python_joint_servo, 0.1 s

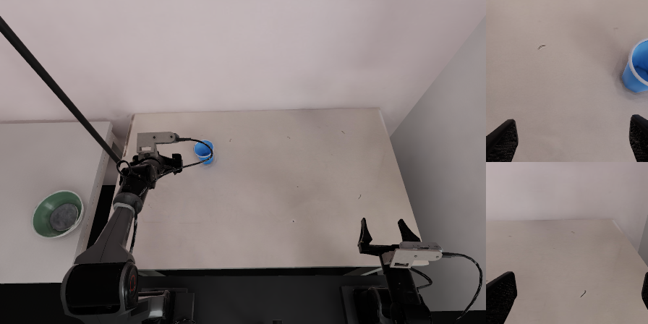R joints -3 -1 2 -3 13 0, 181 -306 159, 98 -6 -17, -6 -100 2, 94. L joints 3 86 -53 -5 23 5, 393 305 147, 61 3 -80, 3 -100 -1, 88. Camera -24 49 894, 48 1 -88, -1 -100 -2
right.servo_j([-0.053, -0.022, 0.039, -0.059, 0.224, 0.008])
right.gripper.move(0.094)
left.servo_j([0.044, 1.505, -0.930, -0.090, 0.404, 0.082])
left.gripper.move(0.088)

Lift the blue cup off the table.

left.servo_j([-0.116, 1.644, -1.085, -0.073, 0.446, 0.061])
left.gripper.move(0.087)
